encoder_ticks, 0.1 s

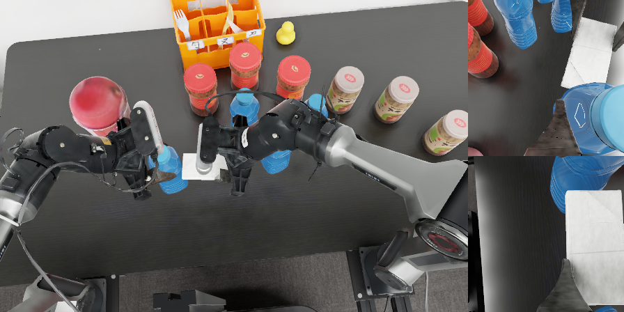R joints 48 89 -62 21 46 -47, 206 3 145, 6 45 -89, 99 -14 -1, 49. L joints -19 69 -49 -39 57 74, 211 105 184, 11 -58 -80, -98 -19 0, 54. Camera -46 -5 895, 34 -2 -94, -11 -99 -1
2591,3063,1340,2288,2568,1512,49,1827,2833,1489,1606,2692,2888,54

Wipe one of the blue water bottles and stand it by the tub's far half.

2591,3106,1423,2348,2436,1435,34,1826,2833,1489,1606,2693,2888,38
